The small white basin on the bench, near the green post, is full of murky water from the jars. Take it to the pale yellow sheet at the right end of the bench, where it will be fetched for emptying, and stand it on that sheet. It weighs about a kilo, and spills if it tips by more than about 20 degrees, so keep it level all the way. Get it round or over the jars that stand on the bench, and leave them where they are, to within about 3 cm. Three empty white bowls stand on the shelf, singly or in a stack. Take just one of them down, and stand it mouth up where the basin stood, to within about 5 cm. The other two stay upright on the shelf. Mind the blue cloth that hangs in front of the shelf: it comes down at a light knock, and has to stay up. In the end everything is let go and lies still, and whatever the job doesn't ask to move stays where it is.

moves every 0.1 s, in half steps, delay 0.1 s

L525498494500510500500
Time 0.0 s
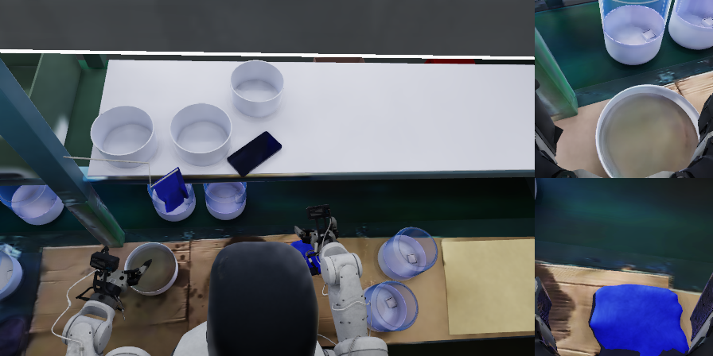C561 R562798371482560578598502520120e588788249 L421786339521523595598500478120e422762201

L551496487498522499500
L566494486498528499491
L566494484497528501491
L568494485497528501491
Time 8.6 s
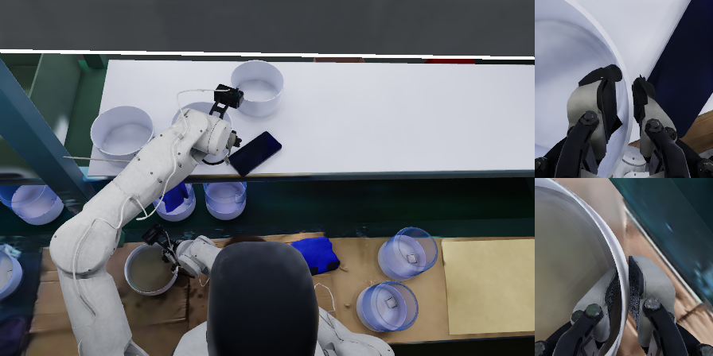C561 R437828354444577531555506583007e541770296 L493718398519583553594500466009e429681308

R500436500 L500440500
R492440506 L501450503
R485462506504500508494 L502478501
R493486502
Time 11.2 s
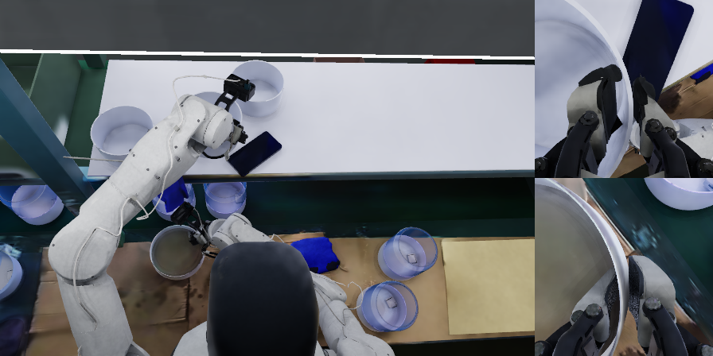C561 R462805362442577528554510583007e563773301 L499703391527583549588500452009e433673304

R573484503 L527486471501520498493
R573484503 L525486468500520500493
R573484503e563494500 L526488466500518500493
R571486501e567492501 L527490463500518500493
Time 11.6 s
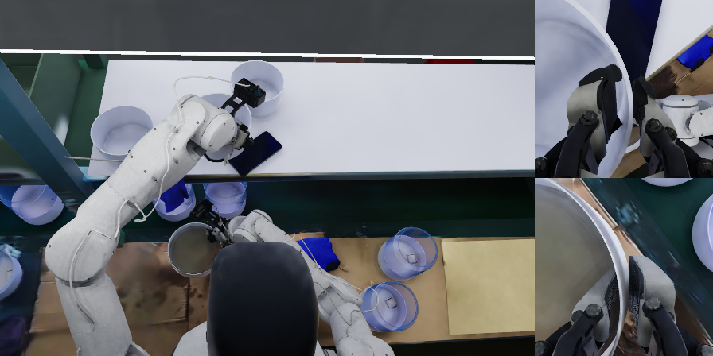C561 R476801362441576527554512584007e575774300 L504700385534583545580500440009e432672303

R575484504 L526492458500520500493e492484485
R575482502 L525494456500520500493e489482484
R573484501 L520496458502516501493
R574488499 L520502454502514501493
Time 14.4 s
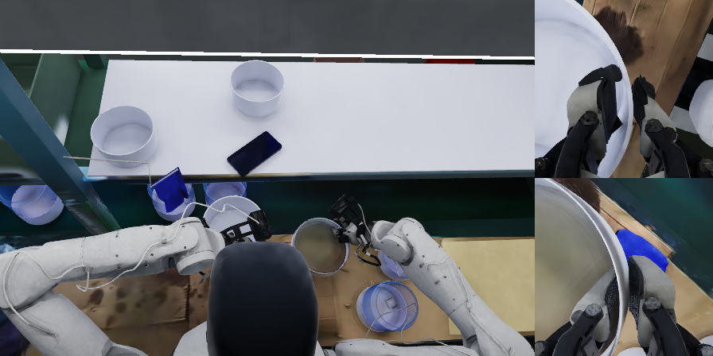C561 R574774356446575539569512571007e641711261 L508746326549584522540501408009e401687293

R583486492497516495494 L471566499497506501493e476546496
R580480493499516496494 L469564498e473550493
R582480494501518498494 L468564496496504501493
R582478494501518498494 L465564497
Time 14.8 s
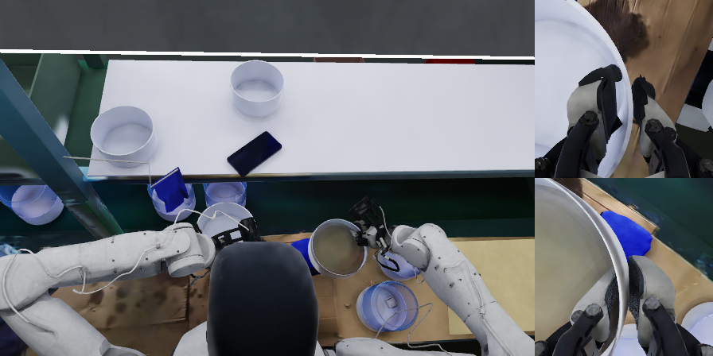C561 R588771353451576543576513564007e638695254 L502758326549585520536501407009e396695292

R581480491499518497494 L460564499497502501493
R581478491501520498494 L458560499
R581478491501522498494 L456558498
R582478489501522498494 L455556496e470540465
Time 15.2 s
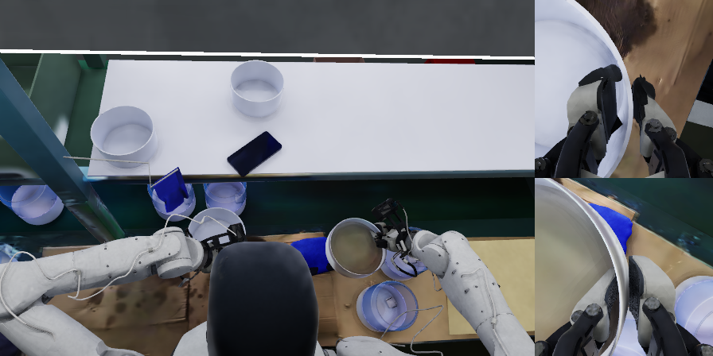C561 R602767351457576549583513554007e635688247 L493770327549585519535501406009e391701288

R580476488501522498494 L452556492e470540463
R582476489499522497494 L450552492
R582476487501524498494 L447548493499498497493
R583478485501526496494 L446546493499496497493
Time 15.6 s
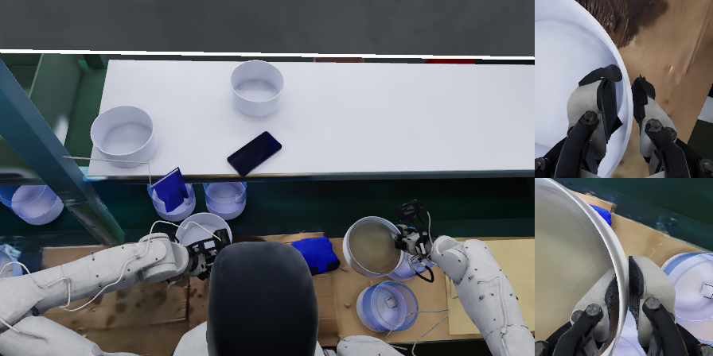C561 R616763349464576554590513541007e632684242 L483781327549585519534501406009e385707280

R581478485501526496494 L444546490498494499493
R581476485501526498494 L444544490498492499493
R583476485501528498494 L442542489499492497493
R583478483499528497494 L442542489499492497493
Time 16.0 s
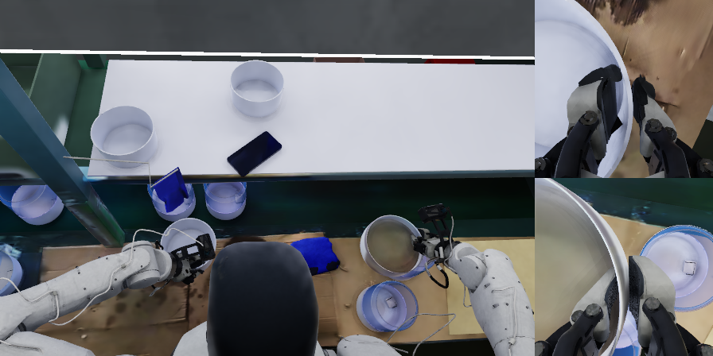C561 R630760346474576560596513525007e628681237 L472789326549584521538501407009e381711269

R582480481499528497494 L441542489499492497493
R582480481501530498494 L443540487499492497493
R582480481501532498494 L442540489498490499493
R583480479501532498494 L445544488498490499493
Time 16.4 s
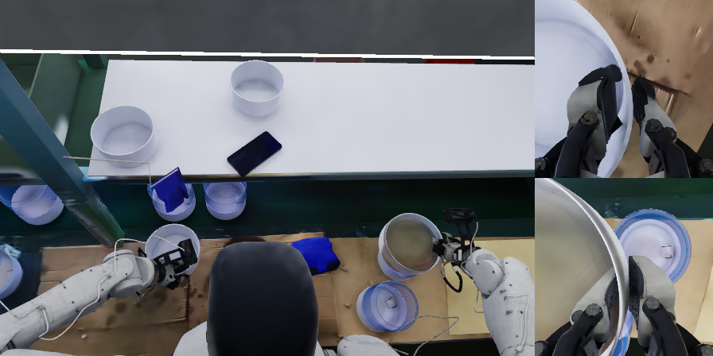C561 R645757343486576563599513506007e626679235 L460797325549584524543501410009e378713259

R583480477499532497494 L445546488499492497493
R583484477499532496494 L447550487499492497493
R583486477501532496494 L449554487498490499493
R577488477501530498494 L460554487498492499493
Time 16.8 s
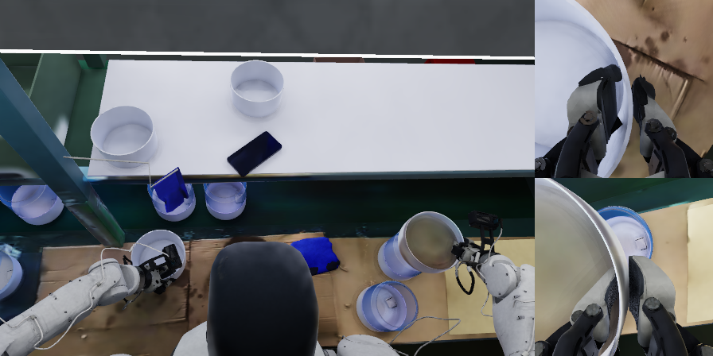C561 R659755339501577564598512484007e625678233 L449806323549583527548501412009e377714253

R568488480501526498494 L470548490
R556490483501522498494 L478540491500496500493
R535490489501514498494 L489524494
R533490490501512498494 L496522494
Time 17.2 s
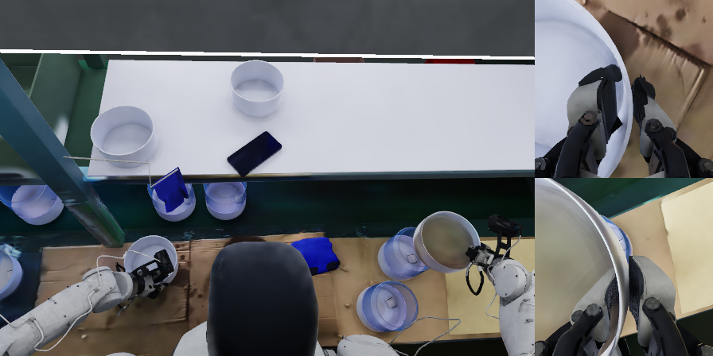C561 R669755337511577563594513469007e625678233 L443815322548583529551501414009e377715252

R535492490501512498494 L497522497
R535494489499512496494 L496524494
R528494490501510498494 L497520497
R527494490501508498494 L499516497
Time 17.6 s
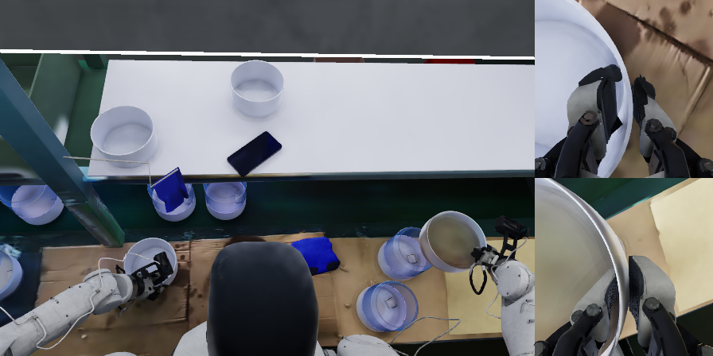C561 R673755335515577562592512462007e625678233 L443819322548583529551501414009e377715254

R528494490501508498494 L499516497e500510500
R528492492501510498494 L497516495e501512498
R526492492501510498494 L497516495
R521492492501506498494 L499510496
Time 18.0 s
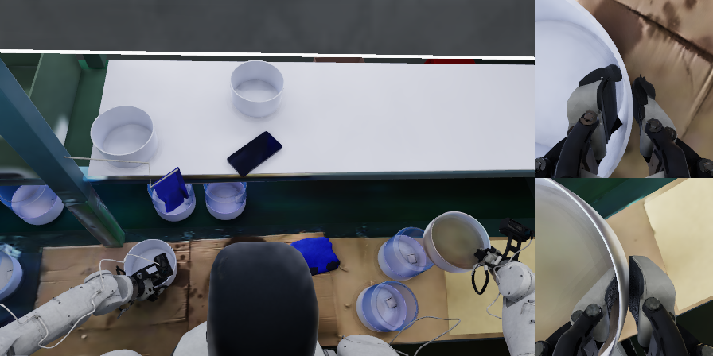C561 R676755335518577562590513458007e625678233 L442822321548583529551500414009e377717255

R517492493
R515492494
R512492496
R512492496
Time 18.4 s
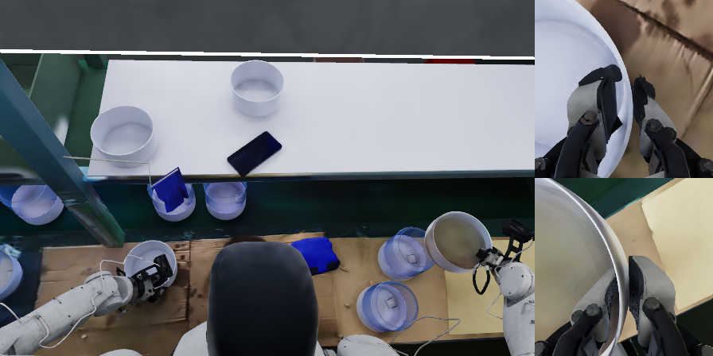C561 R677755334519577561589513457007e625678233 L442823321548583529551500414009e377717255

R510494495
R506496496
R503498499
hold
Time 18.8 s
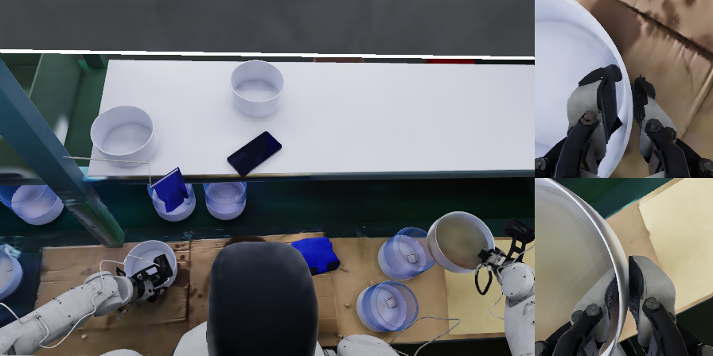C561 R678754334520576561589512456007e625678233 L442823321548583529551500414009e377717255

hold
R526502492501512498494 L502506501
R550508483501522498494 L502512501
R564516477498526499494 L498510499498498499540
R562522478499526502494 L497506497498498499540
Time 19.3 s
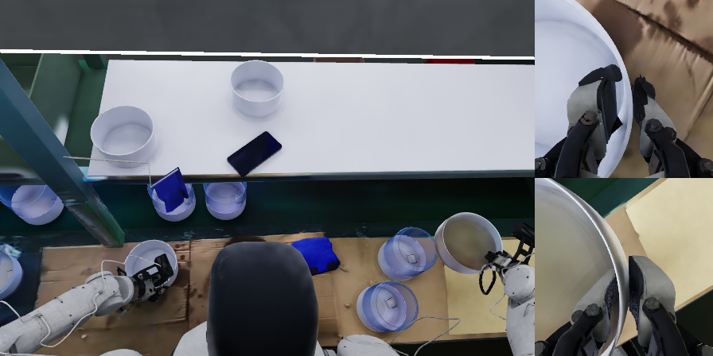C561 R685755331527576559584511447007e626678233 L442824322548583529551501414013e378718256

R561526480500526500494 L499504497500500500533
R559528480500526500494 L499502496500500500513
R557534481500524500494 L499502496
R557536481500524500494 L499504496
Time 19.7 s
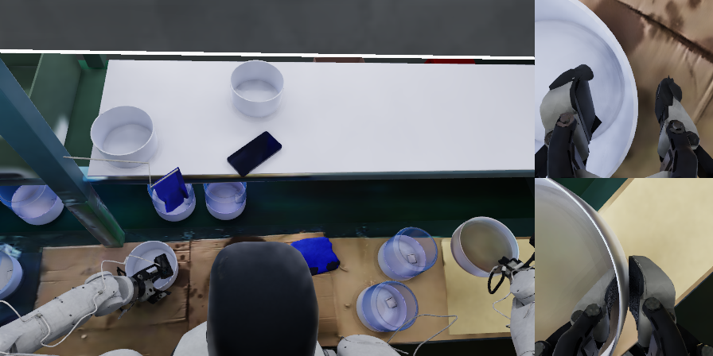C561 R698760327537576553572512432007e629682236 L442824322548582530551501414050e378718256

R554542482500522500494 L499502496
R552544483500520500494
R549548485498518499494 L497478497
R547550486498518499494 L493458496
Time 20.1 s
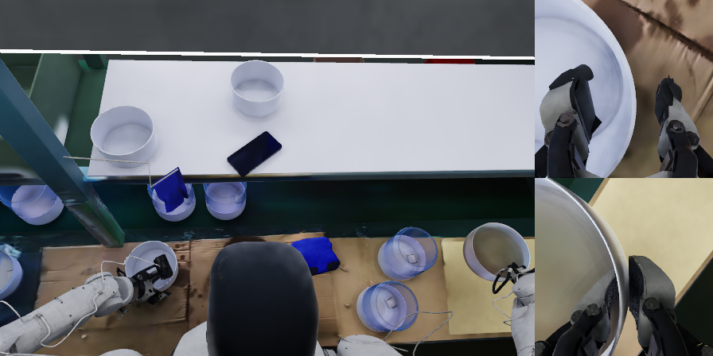C561 R710768323545576546560512421007e633687240 L442824321548583529551500414050e377717255

R542556487500516500494 L494444500
R540558488500514500494 L494440500
R537560489500514500494 L494440500
R536560493500512500494 L493440502
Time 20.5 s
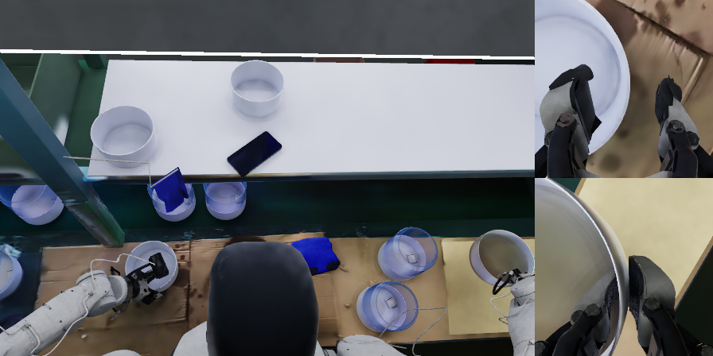C561 R718780320550576540551511415007e637694244 L440814319548583528552500414050e377714247

R532562494500510500494 L493442502
R530562493500510500494 L493444502
R525564494500508500494 L497466501
R523566495500506500494 L499486504
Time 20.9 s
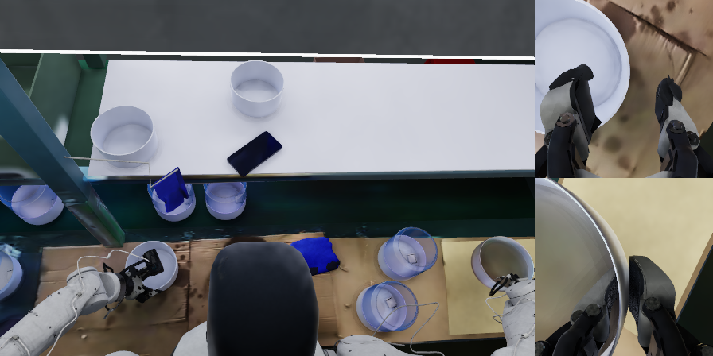C561 R725792318553577536544512411007e640703249 L438803319548583529552500414050e377712240

R518568496500506500494
R518568497
R513568498498502499494
R512570496
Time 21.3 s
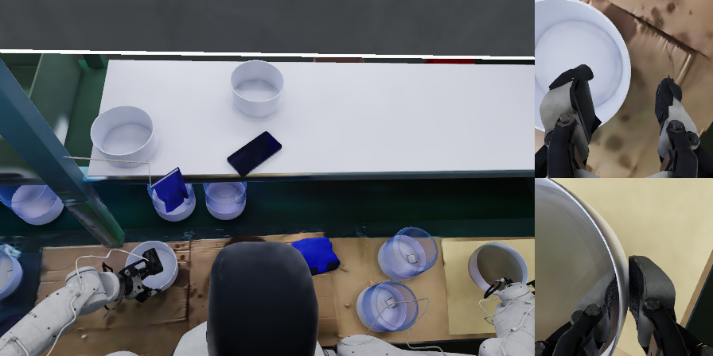C561 R729806318554577534540512409007e642713255 L438802319548583529552500414050e377712239

R508542496
R506536496498502499494
R507538498
R503544499
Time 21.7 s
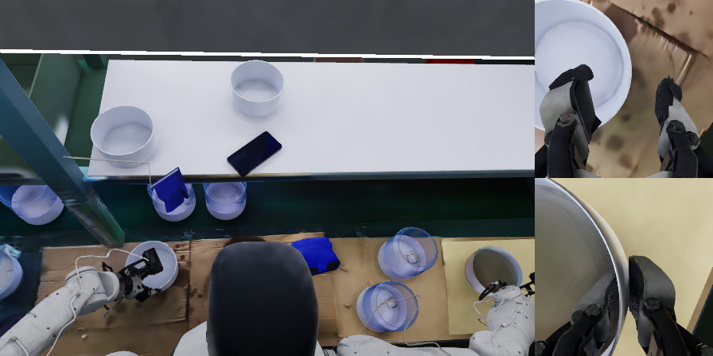C561 R730815317555577533539512409007e642720259 L438802319548583529552500414050e378712239

R501528498
R503520497
R505520497
R501522498
